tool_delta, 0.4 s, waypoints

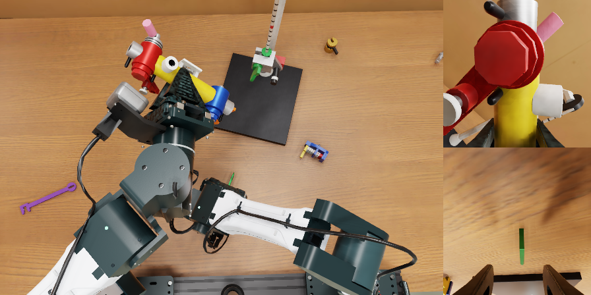R 16 879 189, 19 87 46, -92 -1 40, 39. L -59 482 265, 3 7 100, 58 -81 4, 28. Camera 928, 0 95 32, 100 0 0

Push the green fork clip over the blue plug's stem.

R503501506500503499487 L500500500500499500472
